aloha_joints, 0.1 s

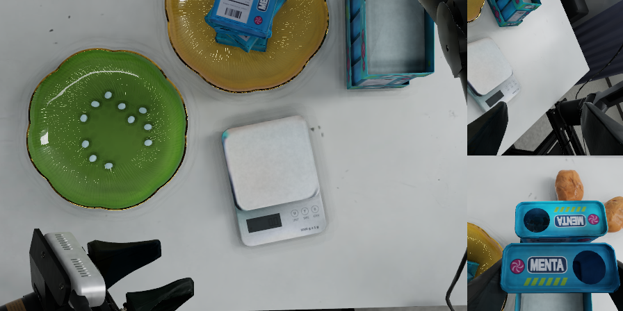R joints 9 112 -99 -9 42 12, 530 -238 197, 62 -1 -79, 2 -100 3, 80. L joints -22 57 -48 -58 54 19, 176 57 289, 23 -83 -51, -43 -56 71, 63. Camera 288 -29 805, 0 2 -100, -4 -100 -2
[-0.376, 0.993, -0.842, -1.010, 0.943, 0.326, 0.64, 0.161, 1.963, -1.729, -0.156, 0.741, 0.213, 0.80]

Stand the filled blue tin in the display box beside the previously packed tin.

[-0.376, 0.993, -0.842, -1.010, 0.943, 0.326, 0.65, 0.161, 1.961, -1.702, -0.165, 0.689, 0.225, 0.73]
